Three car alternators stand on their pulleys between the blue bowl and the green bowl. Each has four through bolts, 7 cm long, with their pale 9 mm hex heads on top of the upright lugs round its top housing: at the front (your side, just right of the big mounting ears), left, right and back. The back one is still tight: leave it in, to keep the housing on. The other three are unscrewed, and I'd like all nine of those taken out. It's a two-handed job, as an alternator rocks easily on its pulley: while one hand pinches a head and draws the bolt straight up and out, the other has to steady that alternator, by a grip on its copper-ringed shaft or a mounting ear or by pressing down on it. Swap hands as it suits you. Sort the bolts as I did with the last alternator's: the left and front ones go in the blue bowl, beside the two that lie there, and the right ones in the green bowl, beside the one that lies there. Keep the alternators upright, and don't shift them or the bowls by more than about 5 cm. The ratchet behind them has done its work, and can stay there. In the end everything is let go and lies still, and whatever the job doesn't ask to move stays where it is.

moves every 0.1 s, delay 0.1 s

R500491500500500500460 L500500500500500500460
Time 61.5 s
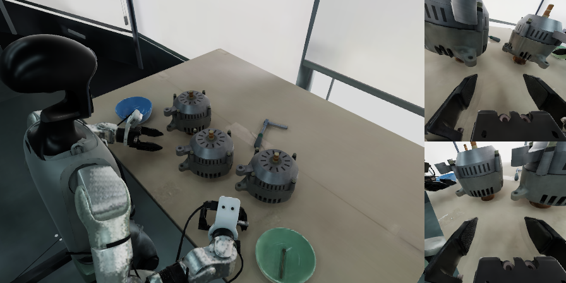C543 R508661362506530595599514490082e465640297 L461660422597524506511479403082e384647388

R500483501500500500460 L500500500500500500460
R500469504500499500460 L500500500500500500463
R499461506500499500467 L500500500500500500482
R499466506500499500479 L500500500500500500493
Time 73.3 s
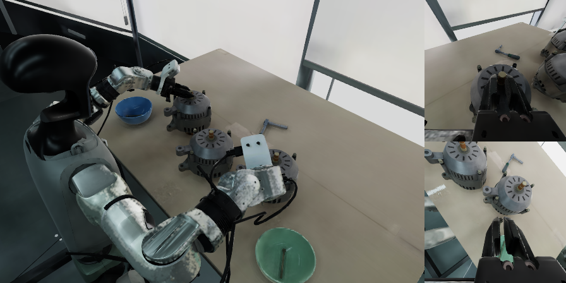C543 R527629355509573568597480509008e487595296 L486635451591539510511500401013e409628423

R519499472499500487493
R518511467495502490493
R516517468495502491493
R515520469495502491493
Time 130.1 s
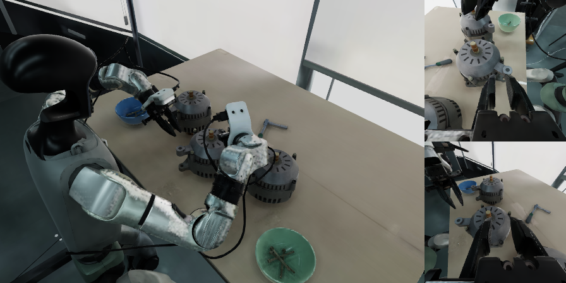C543 R509625396471539588595501531031e499623323 L477633400564558450438501421017e405610427

R484508508501494500500 L516499480
R488506506501495500500 L512500486500502500500
R491507505500496500500 L510500488
R494507504500496500500 L509501490
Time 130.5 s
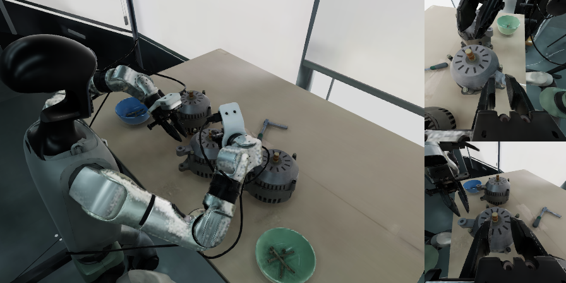C543 R504628398466538586593501537031e498624324 L482634395563558449438498422017e411612428

R495508504501497500500 L508501491
R496507503501497499500 L507501492
R496506503501497499500 L507500492
R497506503500497499500 L508500492
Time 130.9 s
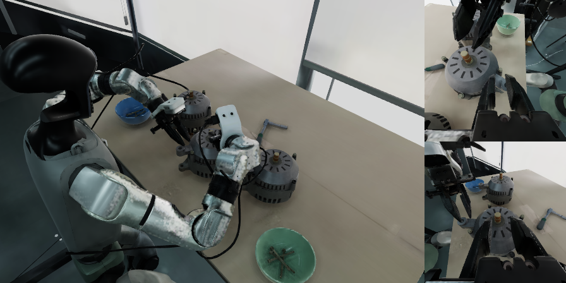C543 R502630399462538585592501540031e497626325 L484636393563558448438498422017e414613427

R496506504500497500500 L508500492501502499500
R498504503 L506498494
R499501502 L504497496502502498500
L503496497503502497500
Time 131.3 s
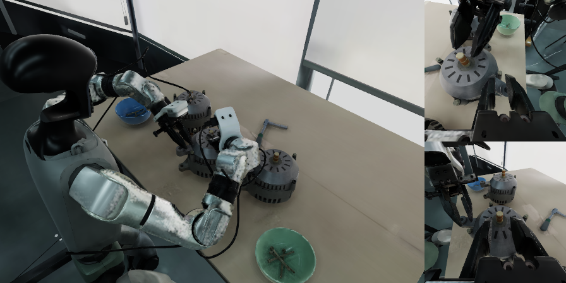C543 R501633400460538583591502542031e497626325 L485637391562558447438496422017e416614427

R500498501 L503495497502502497500
R500498501 L503495497502502497500
R500498501 L502495496502502497500
R500498501 L502495497502501498500
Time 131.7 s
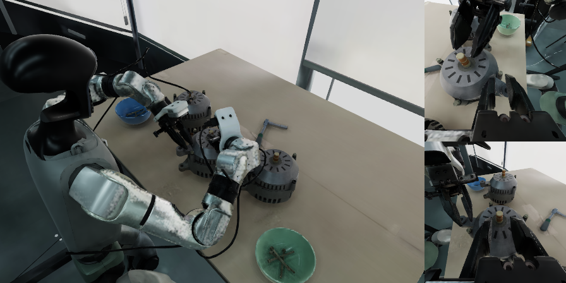C543 R501633400460538583590502543031e497626325 L485637391562558448437497422017e416614427

R500498501 L501496498
L501498500
hold
hold
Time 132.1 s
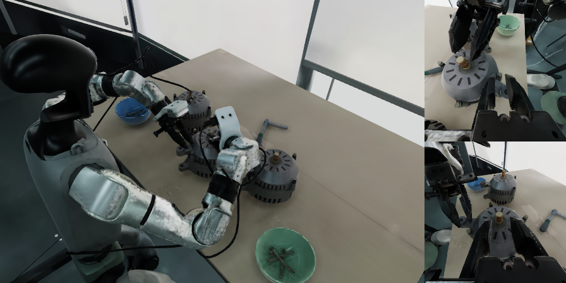C543 R501632400460538583590501543031e497626326 L486636391563558448437499423017e417614427

hold
R498502503 L502503498
R496503506 L503505497
R496504507 L504507497
R496505507 L503509498
R497506505500500500490 L502511498
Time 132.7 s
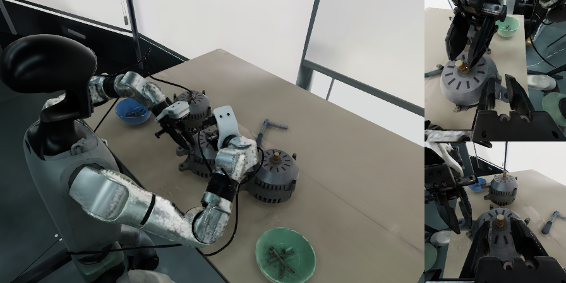C543 R500633402459537583590501544031e497627327 L487637389563558448436499423017e418615427

R498507503500500500490 L501512499
R499506502500500499494 L501511500
R500506501 L500508500
R500504500 L500505500
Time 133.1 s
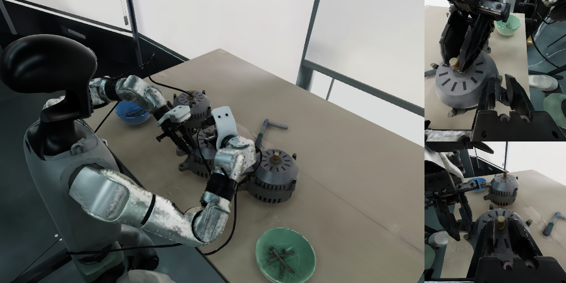C543 R499634403459537583590500544022e497628328 L487639389563558448436499423017e418616426

R500503500 L499504500
R500503499 L499504500
R500503499 L499504500
R500502500 L499504500
L500503500
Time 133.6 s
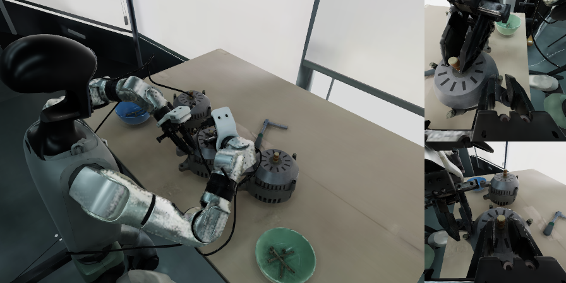C543 R499635403459538583590500544022e496628328 L487640389563558448437499423017e418617426

hold
hold
hold
hold
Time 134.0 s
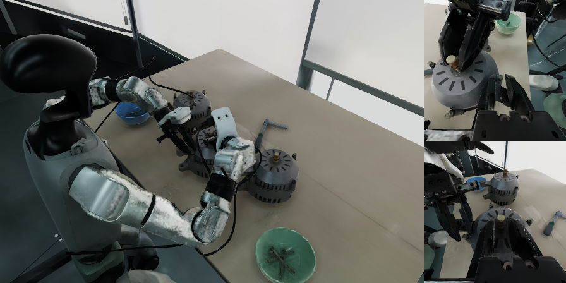C543 R499635403459538583590501544022e496628328 L487640389563558448437499423017e418617426

R500500500500500500478 L500500500500500500483
R500500500500500500478 L500500500500500500483
R500500500500500500488 L500500500500500500493
R499500500500500501488 L500500500500501500493
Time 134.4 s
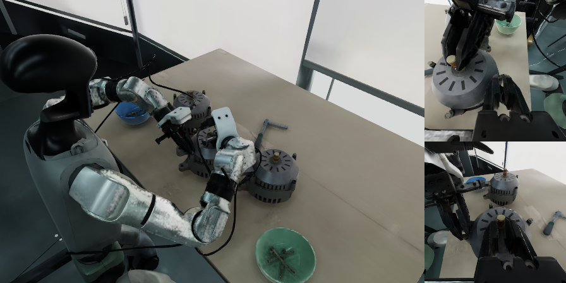C543 R500635403460538583590500544013e496628328 L488640389563558448437499422008e418617426

R499500500500500501488 L500500500500501500493
hold
L499492500
L499484500
L500471500
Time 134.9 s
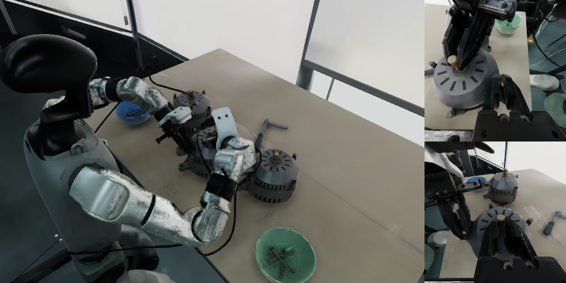C543 R500635403460538583590500544013e496628328 L488640389562559448437499423008e419616426

L500462500
L500459500
L499460501
L495469506500499500493
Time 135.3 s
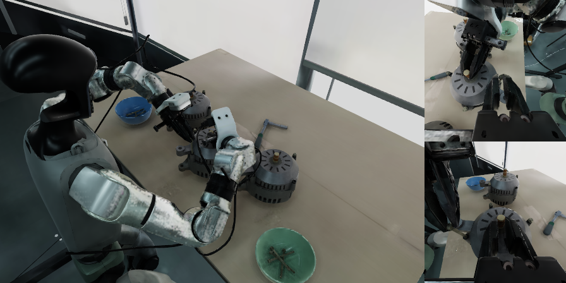C543 R500635403460538583590500543013e496628328 L488628389562559448436500423008e420610427

L490478511501499500493
L483489521504498500493
L478493525505499500493
L476497529507499499493
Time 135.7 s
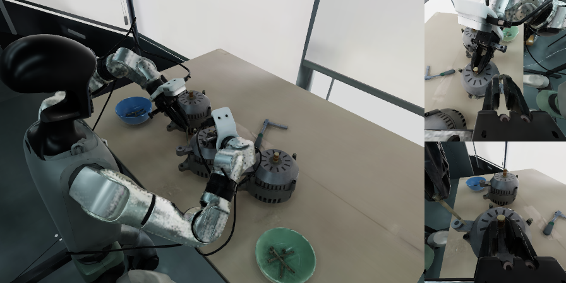C543 R500635403460538583590500543013e496628328 L484622394563561452438502422008e417604428

L476500529507499499493
L477502528507500499493
L477502529507500499493
L477502529507500499493
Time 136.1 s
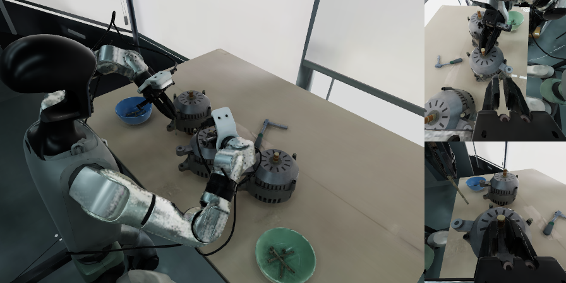C543 R500635403460538583590501543013e496628328 L475623405563565458439507421008e405602427

L477502529508500499493
L477503529508500499493
L477504530508499499493
L477504531508499498493
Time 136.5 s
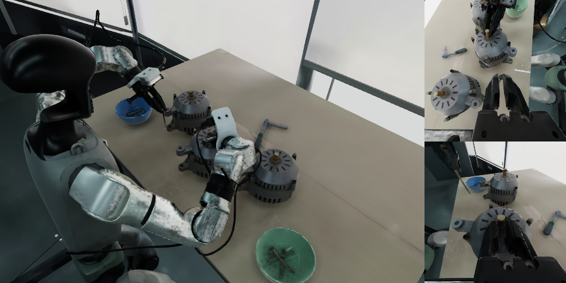C543 R500635403460538583590501543013e496628328 L466625415563569464440513421008e395600424

L478504530508500498493
L478504531508500498493
L477505531508499499493
L476508531507499500493
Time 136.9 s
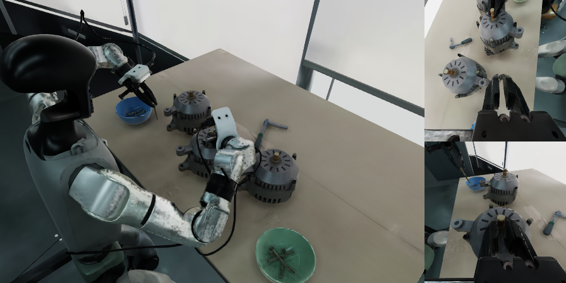C543 R500635403460538583590501543013e496628328 L458628426564571471441520422008e388597420

L476509531507499500493
L476511531507499500493
L474512532508498500493
L474513531508498500493
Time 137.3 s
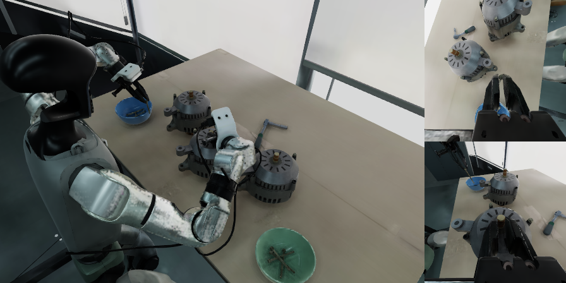C543 R500635403460538583590501543013e496628328 L450632436564574477442526423008e385595418

L474513532508498500493
L475515532507498500493
L475516531507497501493
L474519530507497501493
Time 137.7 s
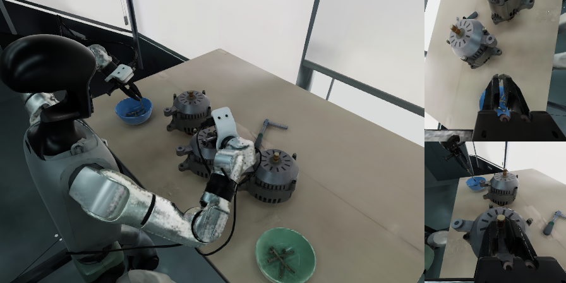C543 R500635403460538583590501543013e496628328 L442637446564575485443533424008e385596418

L474520529508497501493
L482514520506498501493
L484513517506498501493
L486514516505498501493
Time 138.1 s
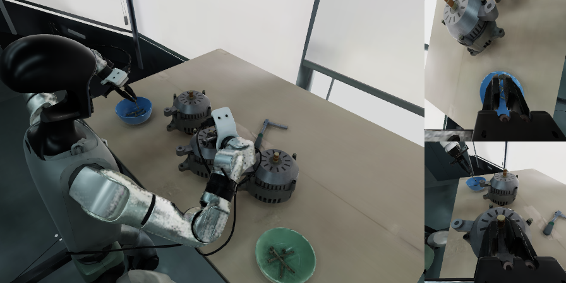C543 R500635403460538583590501543013e496628328 L436643454564576491444538426008e386600420

L485517516504498501493
L488511512503498501493
L490510509503498501493
L491510506503498501493
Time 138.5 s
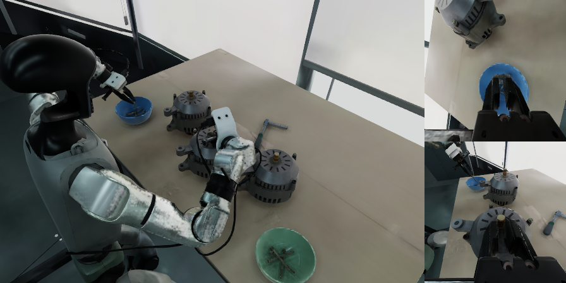C543 R500635403460538583590501543013e496628328 L433648458565576494445541428008e387603421

L492511505503498501493
L493510505503498502493
L494509505502498501493e498508499
L493509505e498508499
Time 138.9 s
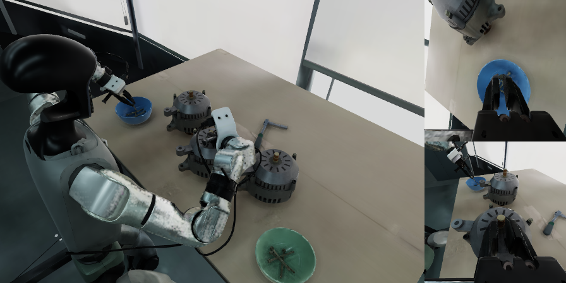C543 R500635403460538583590501543013e496628328 L432652459564577497445543428008e387605421

L495504506503498500493
L497500507504498500493
L497500505502499500515
L496499504501499500515
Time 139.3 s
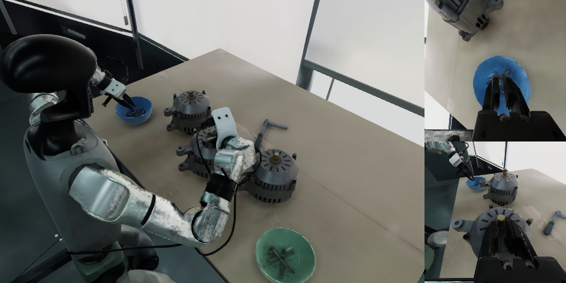C543 R500635403460538583590501543013e496628328 L431655459564577498446544428009e387607421

L496498503501499501512
L497497503
L497497503
L497498503
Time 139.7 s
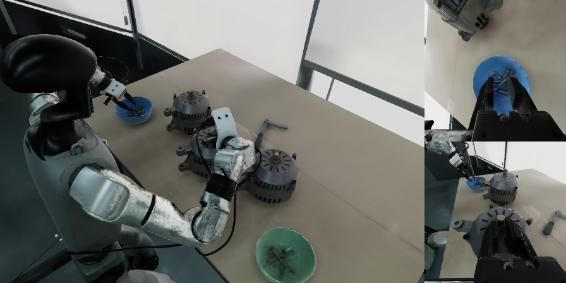C543 R500635403460538583590501543013e496628328 L431655459564577498445544429022e387608421

L497498502
L498498502
hold
hold
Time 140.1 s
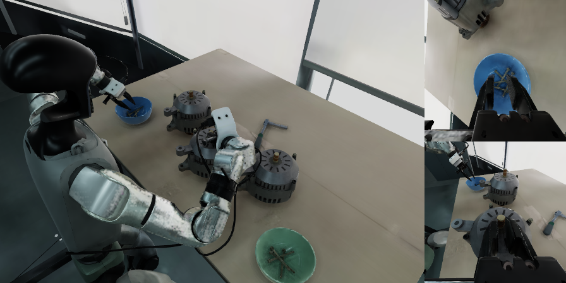C543 R500635403460538583590501543013e496628328 L430655460563578500446544429022e387607421

L503493497497500499500
L506486495494499499500
L514479488491499498500
L521476483489499497500
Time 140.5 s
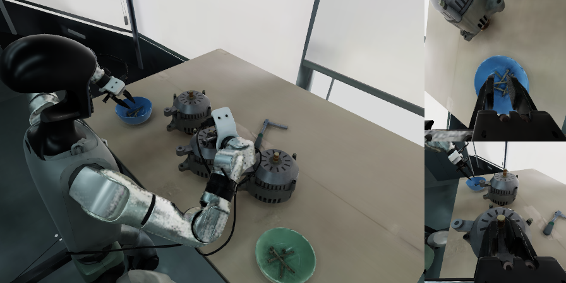C543 R500635403460538583590501543013e496628328 L431652459564577497446541426022e387606421

L526478478487500497495
L529480476487500497495
L530482476487500498500
L530484475488500498500
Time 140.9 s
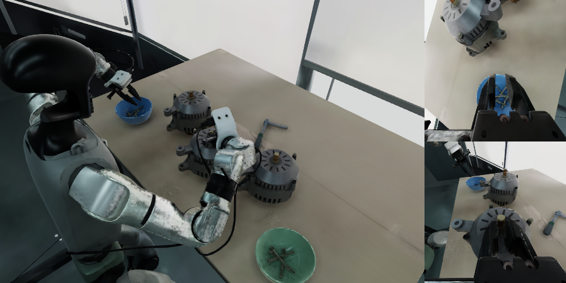C543 R500635403460538583590501543013e496628328 L440644452566574487448532421017e387602421

L530486474488500498500
L530488473488500498500
L531487474489500498500
L532488474489500498500
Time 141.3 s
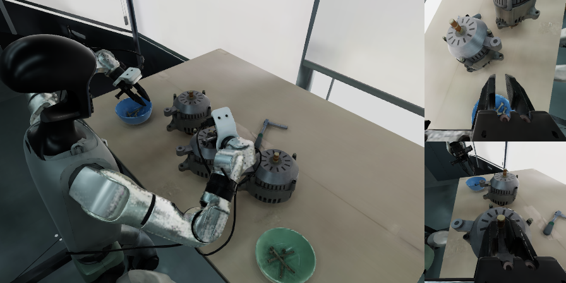C543 R500635403460538583590501543013e496628328 L450639444567570477449522417017e388601421

L531489474490500499500
L531490474491499499500
L531491474492499499500
L531492474492500499500
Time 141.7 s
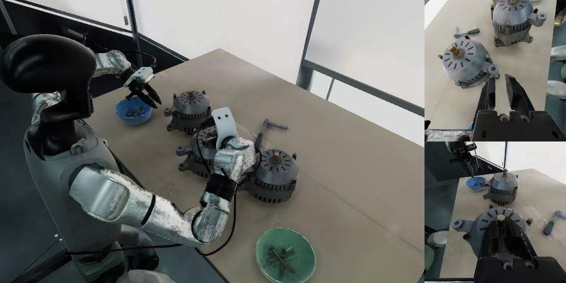C543 R500635403460538583590501543013e496628328 L460636435569566470450513414017e391603423

L531493474492500499500
L531493474493500499500
L531495474494500499500
L530496474495500499500
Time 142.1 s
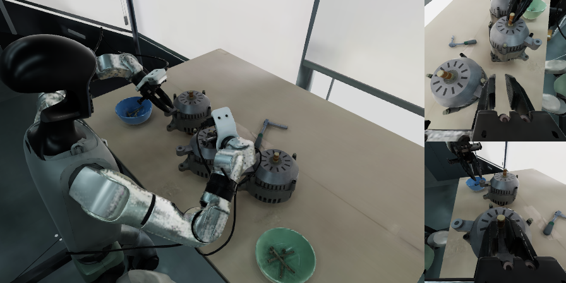C543 R500635403460538583590501543013e496628328 L471633426570562464451505413017e398606426

L520498483497500500500
L517500485498500500500e517510503
L518501486499501499500e517511502
L520498485499501498500
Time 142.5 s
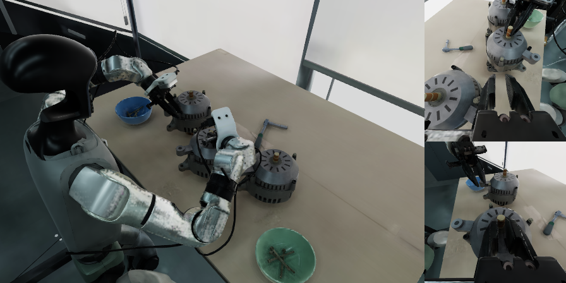C543 R500635403460538583590501543013e496628328 L478634419570560460451499413017e404609427

L514497492
L512499493
L511501493
L510502493
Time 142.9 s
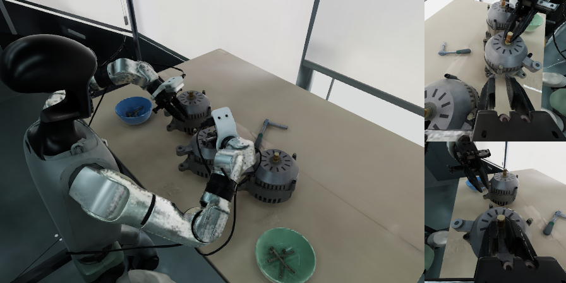C543 R500635403460538583590501543013e496628328 L483634416570559460452498412017e408611428

L509502494
L508502494501501499500
L508502494
L508501494
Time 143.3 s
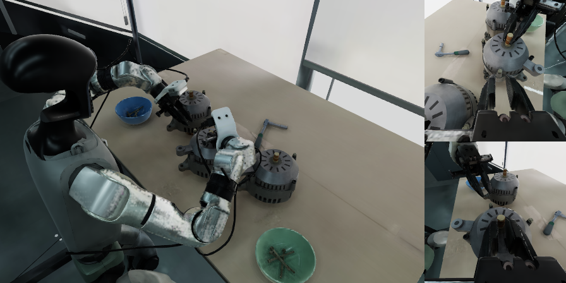C543 R500635403460538583590501543013e496628328 L485636415570559460452498412017e410613428

L507500495
L505499497
L503497498
L503496498
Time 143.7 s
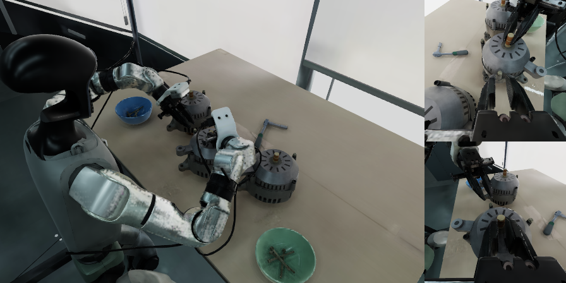C543 R500635403460538583590501543013e496628328 L486637414570559460452497412017e411613427

L503496498
L503496498
L502498499
L501499499
hold
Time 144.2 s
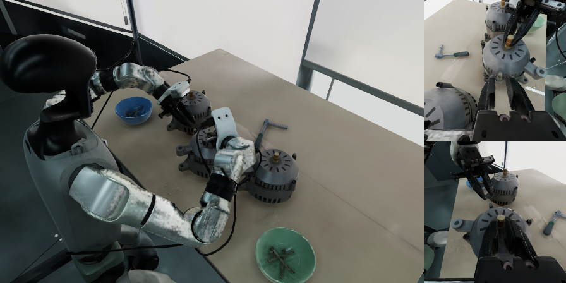C543 R500635403460538583590501543013e496628328 L487636414570559460451499413017e411613427

L501499499
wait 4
L502503499
L504506498
L505507497
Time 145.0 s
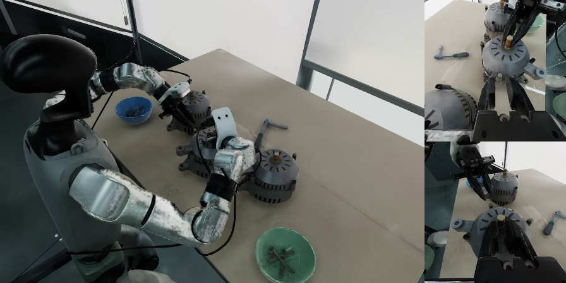C543 R500635403460538583590501543013e496628328 L487637413570558459451499413017e412613427

L503507499
L502509500
L501510500
L500510500
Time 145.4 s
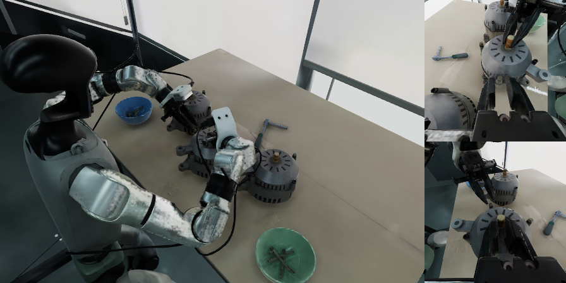C543 R500635403460538583590501543013e496628328 L489638412571558460450500413017e413614427

L500507501
L500504501
L499503500
L499502500
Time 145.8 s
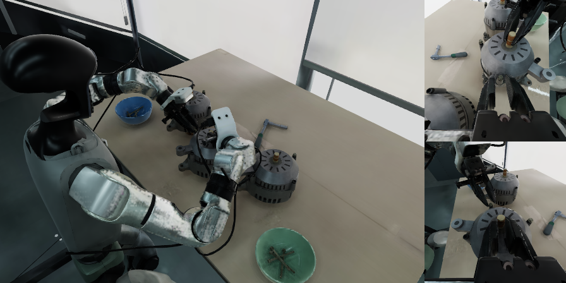C543 R500635403460538583590501543013e496628328 L489640412571558460451500413017e413615427

L499502500
L499502500
L499502500
hold
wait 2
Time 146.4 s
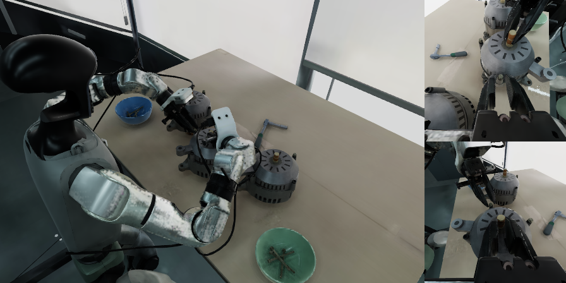C543 R500635403460538583590501543013e496628328 L489640412571558460451499413017e413616427

hold
L500500500500500500483
L500500501500500500483
L500500500499500500493
L500500500499500500493
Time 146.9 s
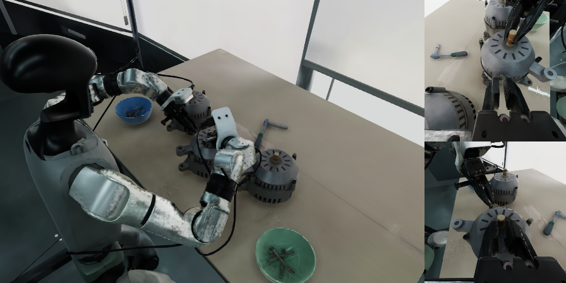C543 R500635403460538583590501543013e496628328 L489640412571558460451500413008e413616427

L500500501500500499493
hold
L500491501
L500483500
L500470500
